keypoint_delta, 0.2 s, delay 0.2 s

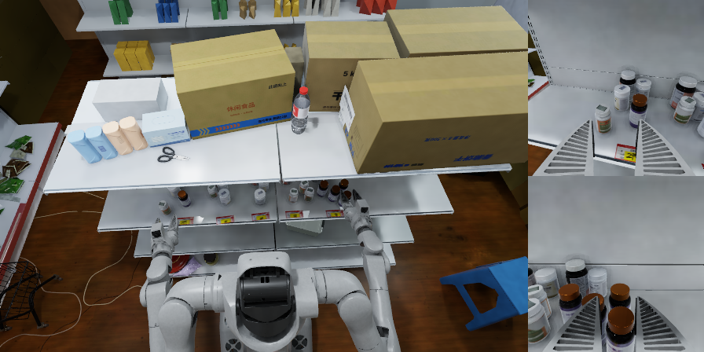R 391 1178 671, -5 34 94, 100 0 5, 50. L -438 1140 521, -23 47 85, 97 0 26, 62. Camera 1304, -1 84 55, 100 1 0

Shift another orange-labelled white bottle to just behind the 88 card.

R452486502490512493499513497 L500500500496500499505500501
